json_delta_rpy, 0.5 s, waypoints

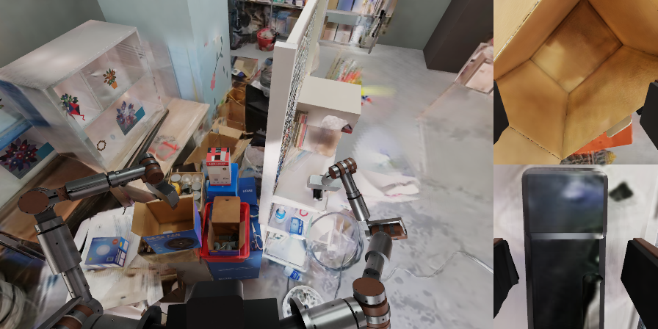R 587 -473 392, 33 -8 -94, -23 -97 0, 60. L 469 255 535, 1 0 -100, -63 -78 0, 72. Camera -72 -57 1453, 62 -4 -78, -6 -100 0

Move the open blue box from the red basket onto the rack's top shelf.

{"right": {"position": {"x": -73.8, "y": 56.2, "z": 46.3}, "rotation": {"roll": 2.7, "pitch": -5.0, "yaw": 16.2}, "grip": 0.40}, "left": {"position": {"x": -0.1, "y": 0.2, "z": 0.2}}}
